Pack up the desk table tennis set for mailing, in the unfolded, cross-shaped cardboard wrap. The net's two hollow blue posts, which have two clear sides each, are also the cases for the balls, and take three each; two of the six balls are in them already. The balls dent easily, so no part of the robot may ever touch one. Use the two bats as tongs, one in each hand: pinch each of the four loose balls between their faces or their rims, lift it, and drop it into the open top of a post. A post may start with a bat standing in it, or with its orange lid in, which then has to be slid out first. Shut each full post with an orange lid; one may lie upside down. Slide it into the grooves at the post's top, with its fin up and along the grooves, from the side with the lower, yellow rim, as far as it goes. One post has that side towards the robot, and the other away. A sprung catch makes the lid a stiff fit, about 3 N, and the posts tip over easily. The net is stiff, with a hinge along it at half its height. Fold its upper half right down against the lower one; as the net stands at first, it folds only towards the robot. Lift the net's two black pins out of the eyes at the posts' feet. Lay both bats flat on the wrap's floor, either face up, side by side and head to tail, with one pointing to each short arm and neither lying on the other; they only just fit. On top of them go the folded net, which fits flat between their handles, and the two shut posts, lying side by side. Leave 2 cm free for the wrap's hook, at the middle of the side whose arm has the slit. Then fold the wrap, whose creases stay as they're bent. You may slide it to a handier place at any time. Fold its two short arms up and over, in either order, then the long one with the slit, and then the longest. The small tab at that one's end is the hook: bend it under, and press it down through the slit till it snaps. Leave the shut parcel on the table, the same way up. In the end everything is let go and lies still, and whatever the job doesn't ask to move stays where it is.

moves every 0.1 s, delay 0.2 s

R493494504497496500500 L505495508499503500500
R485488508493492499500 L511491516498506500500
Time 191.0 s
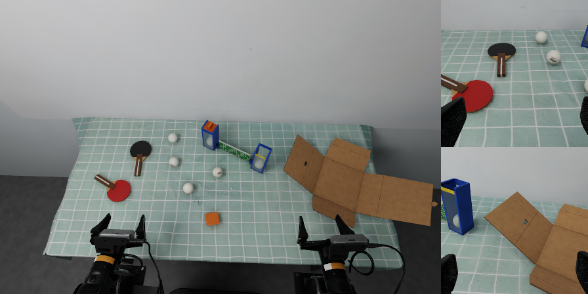C560 R575687296499527596600492503100 L430692298504534594600499496100

R477481516491487498500 L517486526499508500500
R472476523491485498500 L521479533501509499500
R476479522493488498500 L519479530503507499500
R476481525493489498500 L518482529503506498500
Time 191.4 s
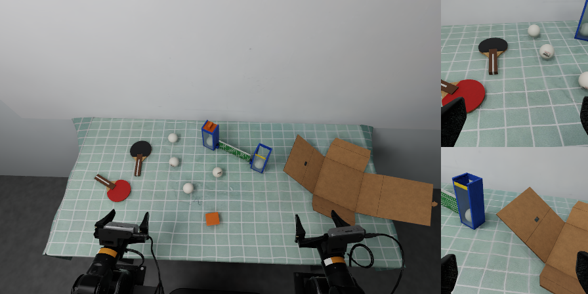C560 R570684298491535593599492513100 L434692302510540591599500490100

R474483528493489497500 L518486529502505499500
R472483531493488497500 L520487530502506499500
R470484533494488498500 L520487532503505498500
R470486534494489498500 L521488532504505498500
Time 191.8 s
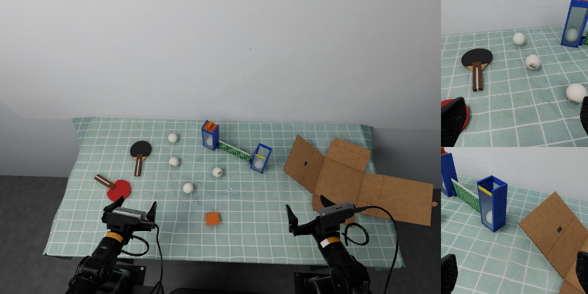C560 R562679306480545587596492526100 L440689310517541590598500482100

R470488535494489498500 L521489532504505498500
R479492525497492499500 L516490523504504498500
R478494523497492499500 L516492523503503498500
R474496525496491499500 L518494525503504498500
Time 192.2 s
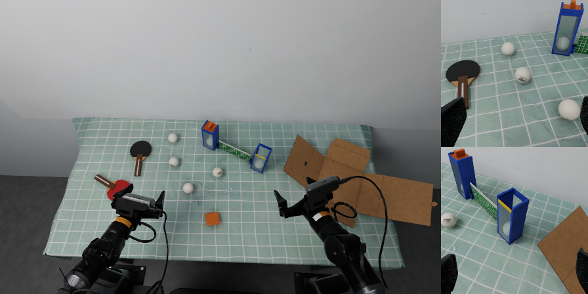C560 R554674317471551581592493538100 L445688319521540589597499477100

R470495531495490498500 L521495529504504499500
R478497522496492498500 L515493522504503498500
R477499522496492499460 L516494522504503499472
R473501524496491499460 L517496525504503498472
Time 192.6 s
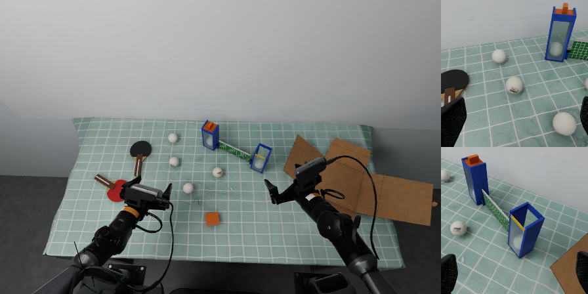C560 R546673325464555576589495546100 L451689325525540588596499473100

R468499530496489499460 L521498529504504498484
R476500521498492500479 L516496522504503498500
R476501521498492500492 L517497522505503498500
R473502524498491500500 L519499524505504497500
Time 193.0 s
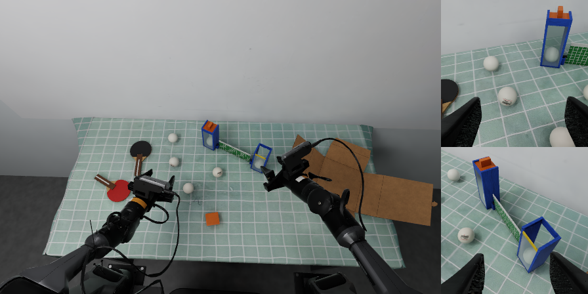C560 R539673334459558570585496553050 L455690332528539588595500470073

R468502530498489500500 L522500528505504497500
R476502521498492500500 L517497521505503497500
R475503521498492500500 L517498521505503498500
R472504523499491501500 L518500523505503498500
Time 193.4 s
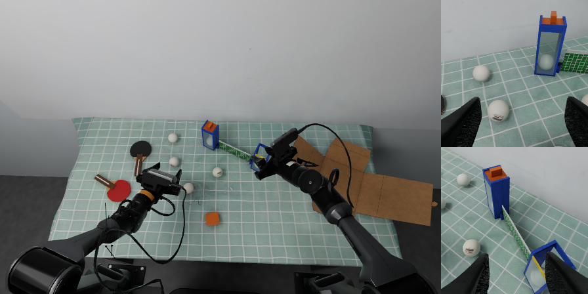C560 R531673342453559565580498560046 L460692339532536588594499466073

R467506529499489501500 L522502528506504497500
R476505520499491501500 L517499521505503498500
R476505520499491501500 L517499520505504497500
R473506523500490502500 L519501522506504497500
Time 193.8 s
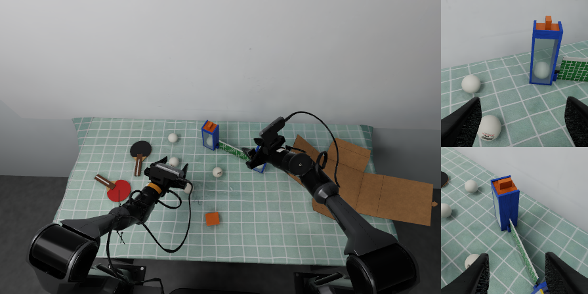C560 R524674351447560560575499566046 L465694345534533588593499464073

R468507529501489502500 L523503526506504497500
R476506520500492502500 L517500520505503497500
R475506519501492502500 L517500520506503497500
R473506522501491503500 L518502522506503497500
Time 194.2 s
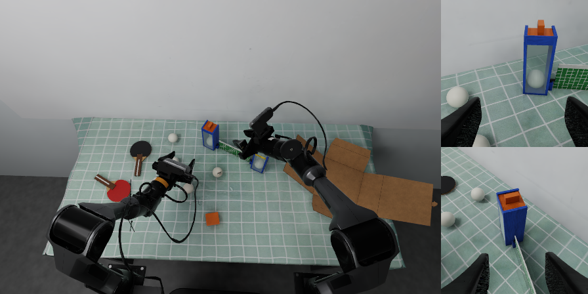C560 R516676360441559556569500573046 L471696351538529588592500460073

R467507528502489504500 L522503526507504496500
R475507519501491503500 L517500519506503497500
R475508517502491503500 L517500518506503497500
R474507517503490504500 L517501517506503497500
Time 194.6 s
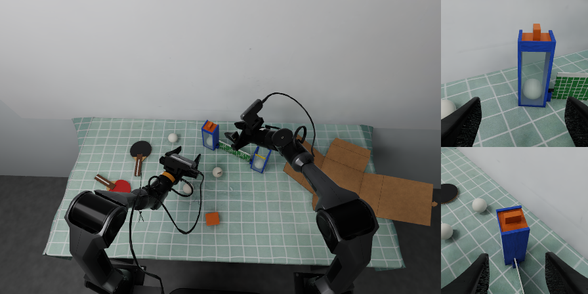C560 R509679369436556552563501577046 L476699358541525588591500458073

R473507519503490505500 L518502518506504497500
R476507516502491504500 L516501516506503497500
R482504510501493503500 L512499512505503497500
R485503508502494503500 L510498510504502497500
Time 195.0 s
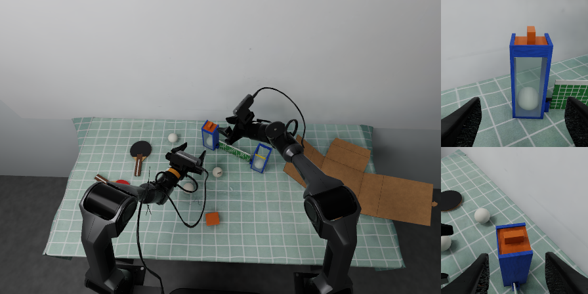C560 R503682375429552548557501582046 L480701363544521587589500455073

R486503506502494503500 L509498508504502498500
R486503506502494503500 L508498508503501498500
R488503504502495502500 L508497507503501498500
R489503503501495502500 L507497506503502498500
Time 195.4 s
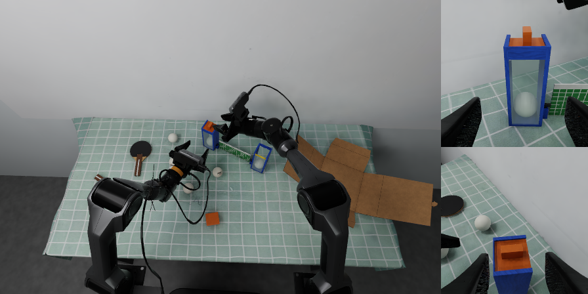C560 R499683379426549546553501585046 L482703366546518587589500454073

R489502503501496502500 L507497506503502498500
R489502503501496502500 L507497506503501498500
R490502502501496502500 L506496505503501497500
R492501500501496502500 L505496504503501498500
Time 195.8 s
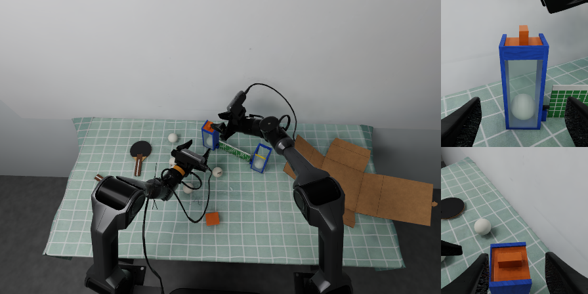C560 R497685382424547544551500586046 L484704367547517587588500452073

R494500498501497501500 L504495503503501498500
R495499498 L503495503502500498500
R496499498 L503494503
R496499498 L503495503
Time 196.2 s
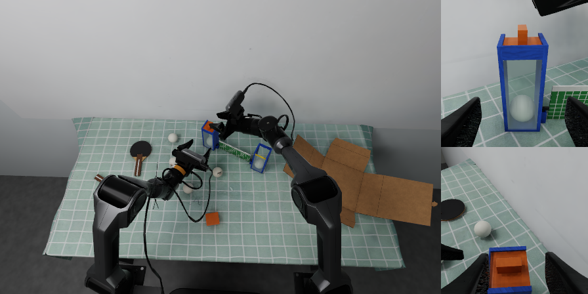C560 R496685382423546544549500587046 L484704368547516587588500452073

R496499498 L503496502
R497500498 L501497501
R498500499
hold
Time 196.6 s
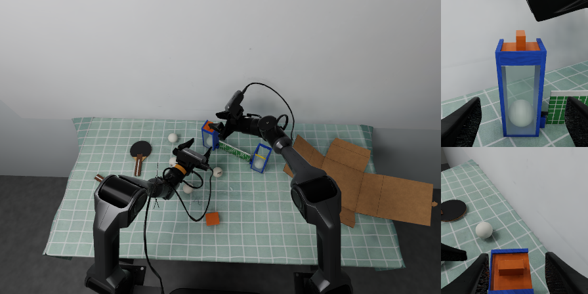C560 R495685382422546543548500588046 L485703368548514587588500452073

hold
hold
R496507501499499500500 L504498509
R492513501 L507496516501499500500
R492513501 L507497516
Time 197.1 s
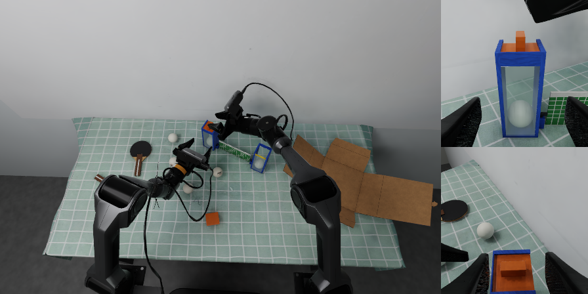C560 R494685382422546542548500588046 L485703368548514587588500452073

R493512501 L506502514
R495508502 L505505513
R497505504 L505506512
R499504504 L503505509
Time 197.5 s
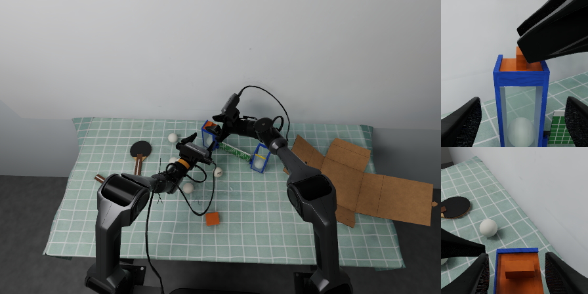C560 R492689382421546540546502589046 L488701374548511587588500452073

R499504504 L503505507
R499504504 L503505507
R499505504 L503505508
R499505504 L503505508
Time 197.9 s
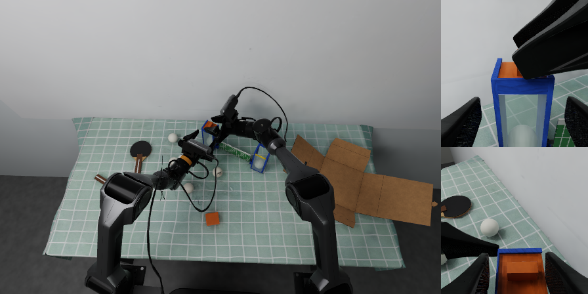C560 R490691382421546540545502589046 L490701377547512587588500452073

R499505504 L503505507
R500503504 L502505504
R501501504 L501505501
R502500504 L500505500
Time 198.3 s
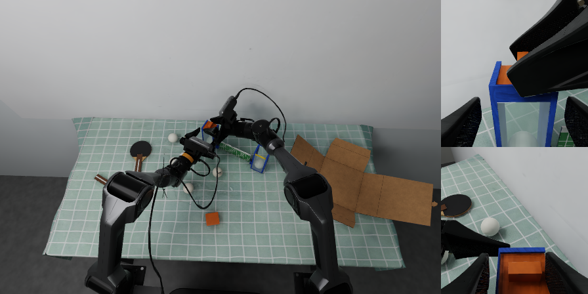C560 R490693382420546539545502589046 L491701379547512587588500452073

R502499503 L499504500
R502499503501501500460 L499504500499500500460
R502500503501501500460 L499504500499500500460
R501500503501501500469 L499503500499500500460
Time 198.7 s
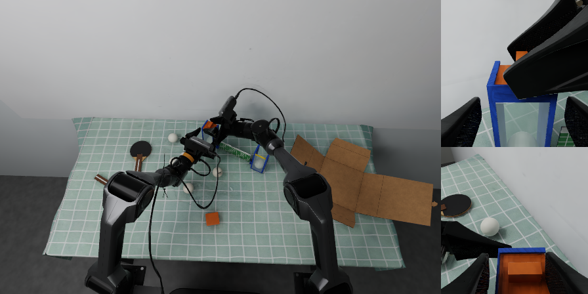C560 R489693382420546539545502589039 L491702379548512587588500452066

R501500502500501500476 L499503500499500500460
R501500501500501500476 L499503500499500500460
R501500501500501500476 L499503500499500500460
L500502499
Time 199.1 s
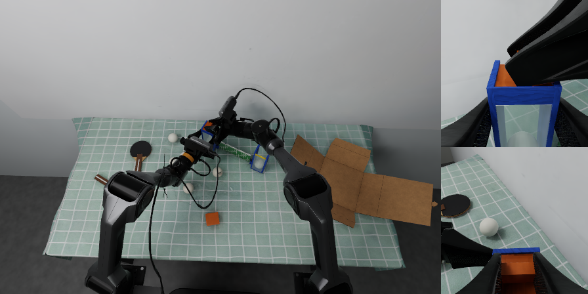C560 R489693382420546540545501589025 L491702379547512587588500452052

L500502499
L500502499
L500502499
L500502499
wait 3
R502500505
R505500509
R506500513
R509500516
R512500519 L501502499
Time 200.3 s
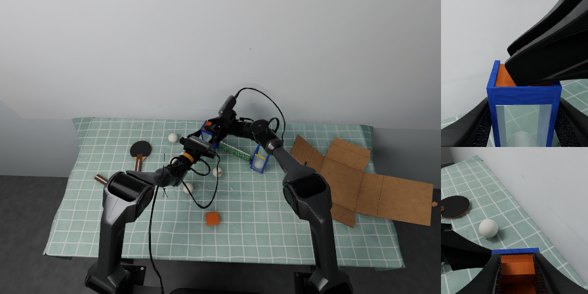C560 R489693383420545540545502589025 L491702380547512587588498453052

R511500516 L502501499
R508501510 L501501499
R506501508
R505501507
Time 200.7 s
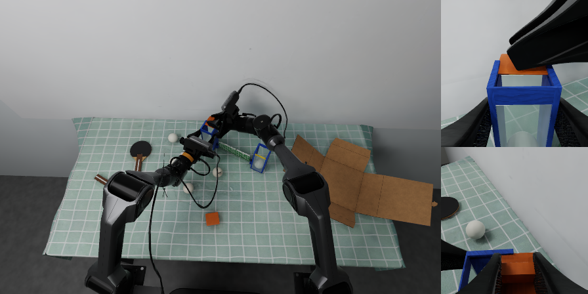C560 R492693389421545542547501588025 L491702380547512587588499453052

R504501507
R505501507
R505501507
R505501507
